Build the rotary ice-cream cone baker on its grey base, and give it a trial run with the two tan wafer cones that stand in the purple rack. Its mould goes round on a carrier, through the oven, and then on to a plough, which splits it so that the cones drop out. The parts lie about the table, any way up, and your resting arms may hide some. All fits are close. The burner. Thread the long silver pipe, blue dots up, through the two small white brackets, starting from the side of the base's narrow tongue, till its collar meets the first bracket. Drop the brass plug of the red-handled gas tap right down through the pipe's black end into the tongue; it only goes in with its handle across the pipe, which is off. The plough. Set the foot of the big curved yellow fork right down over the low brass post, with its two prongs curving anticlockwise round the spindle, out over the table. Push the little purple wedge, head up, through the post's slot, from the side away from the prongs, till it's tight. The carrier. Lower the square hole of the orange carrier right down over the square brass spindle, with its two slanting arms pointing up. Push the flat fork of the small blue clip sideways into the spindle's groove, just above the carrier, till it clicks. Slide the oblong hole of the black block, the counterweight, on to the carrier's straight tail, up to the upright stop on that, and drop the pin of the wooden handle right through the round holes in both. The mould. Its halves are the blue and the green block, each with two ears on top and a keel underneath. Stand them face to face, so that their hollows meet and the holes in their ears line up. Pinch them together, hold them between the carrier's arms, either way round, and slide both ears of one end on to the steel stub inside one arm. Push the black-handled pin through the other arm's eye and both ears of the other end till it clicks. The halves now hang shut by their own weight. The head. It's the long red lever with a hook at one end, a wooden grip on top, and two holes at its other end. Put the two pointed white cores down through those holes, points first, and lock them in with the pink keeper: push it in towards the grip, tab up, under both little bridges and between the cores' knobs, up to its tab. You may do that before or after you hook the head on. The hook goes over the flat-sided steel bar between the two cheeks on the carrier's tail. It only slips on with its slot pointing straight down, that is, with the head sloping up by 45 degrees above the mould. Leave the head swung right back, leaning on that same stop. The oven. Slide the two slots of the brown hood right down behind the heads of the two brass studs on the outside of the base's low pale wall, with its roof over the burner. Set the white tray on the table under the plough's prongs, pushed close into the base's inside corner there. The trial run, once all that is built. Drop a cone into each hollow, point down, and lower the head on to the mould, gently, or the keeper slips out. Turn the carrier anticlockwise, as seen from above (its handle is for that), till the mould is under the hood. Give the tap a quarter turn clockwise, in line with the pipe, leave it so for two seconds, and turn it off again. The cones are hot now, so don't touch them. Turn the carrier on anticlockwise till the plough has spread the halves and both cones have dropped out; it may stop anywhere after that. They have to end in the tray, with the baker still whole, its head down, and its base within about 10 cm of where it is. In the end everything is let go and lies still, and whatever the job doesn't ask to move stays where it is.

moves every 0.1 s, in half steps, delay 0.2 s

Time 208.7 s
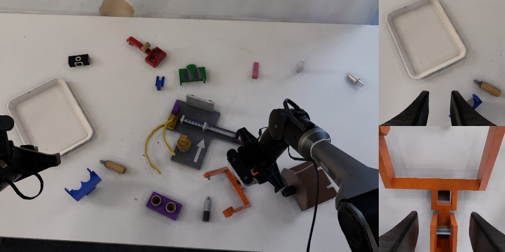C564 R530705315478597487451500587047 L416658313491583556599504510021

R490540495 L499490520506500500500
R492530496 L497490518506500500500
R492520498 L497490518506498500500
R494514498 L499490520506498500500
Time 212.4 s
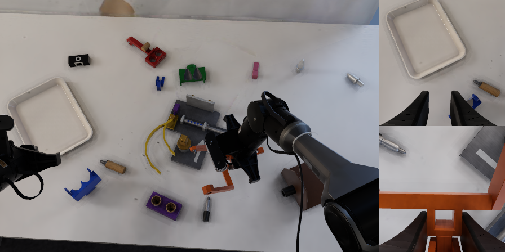C564 R517698324477597495474499597030 L416658313491583556599504511021

R454480532498534498490 L499490520506500500500
R442472537498542500490 L497490520506498500500
R438468537498546502490 L497490518506498500500
R438466533498546502490 L499490520506500500500
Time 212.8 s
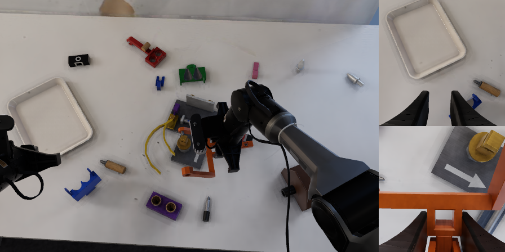C564 R509693330477597499493499600030 L416658313491583556599504510021

R439468529498546504490 L499490520506500500500
R439470525498546504490 L499490520506500500500
R439470523498546506490 L499490520506498500500
R457494518498534504490 L499490520506498500500
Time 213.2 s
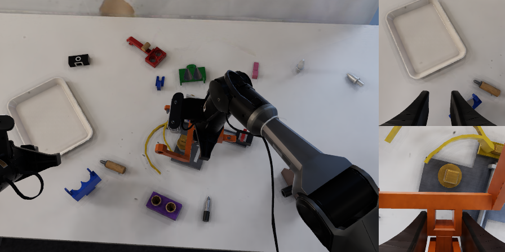C564 R498686335476597505518499598030 L416658313491583556599504510021

R477516511498520502490 L497490518506498500500
R488530509500510500490 L499490520506500500500
R493526510 L497490520506500500500
R495526510 L497490518506498500500
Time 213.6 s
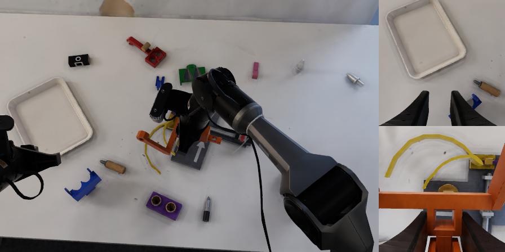C564 R492685335476597507532501595030 L416658313491583556599504511021

R497528510 L499490518506500500500
R496530508 L499490520506498500500
R496526508 L499490520506498500500
R496524508 L499490520506498500500
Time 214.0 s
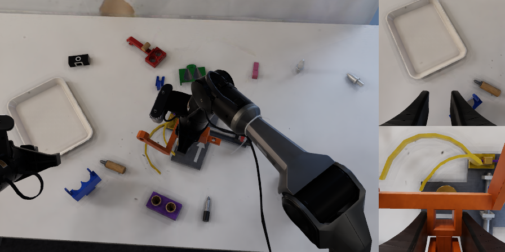C564 R492687336477597508534501594030 L416658313491583556599504510021

R496524508 L499490520506500500500
R498520508 L499490520506500500500
R498518508 L499490520506500500500
R498514506 L497490518506500500500
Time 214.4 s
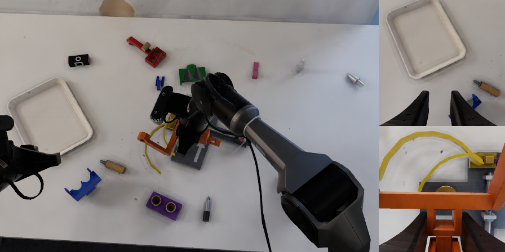C564 R492689336477597508534501594030 L416658313491583556599504511021

R496512506 L497490518506500500500
R496512506 L499490520506500500500
R496512508 L499490520506498500500
R496512508 L499490520506498500500
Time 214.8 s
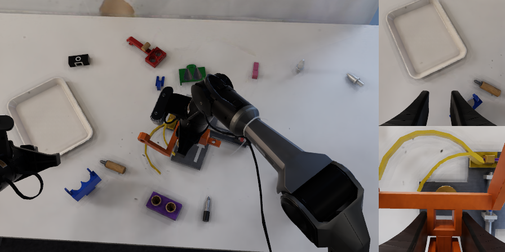C564 R492690336477597508534501594030 L416658313491583556599504510021

R498512508 L499490520506498500500
R498510508 L499490520506500500500
R496510508 L499490520506500500500
R496510508 L499490520506500500500
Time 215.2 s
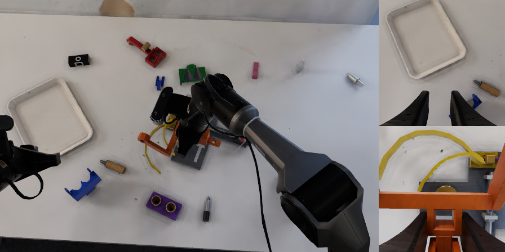C564 R492690336477597508534501594030 L416658313491583556599504511021

R496510508 L499490520506498500500
R498510508 L499490520506498500500
R496516508 L497490520506500502500
R498520506 L499490520506500500500
R498524506 L499490520506500500500
R498524504 L497490518506500502500
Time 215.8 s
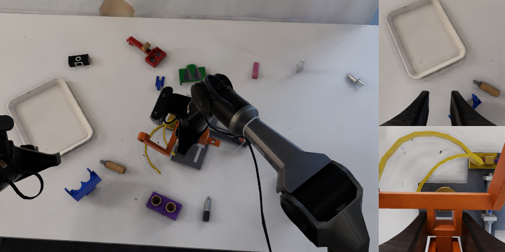C564 R492691337477597508534500594030 L416658313491583556599503511021

R498518504 L497490518506500502500
R498512504 L497490520506498502500
R498510504 L497490520506498500500
R498508504 L499490520506500500500
